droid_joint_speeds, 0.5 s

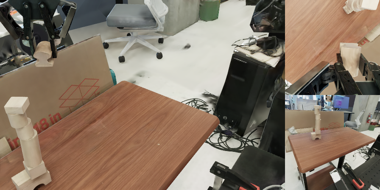R joints 7 21 -2 -95 1 117 47, 664 66 252, 2 1 -100, 67 74 2, 32. Camera 210 335 481, 52 -65 -55, -78 -63 0

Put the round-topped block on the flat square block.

[0.18, -0.05, 0.09, -0.14, -0.04, 0.09, 0.29, 1.00]
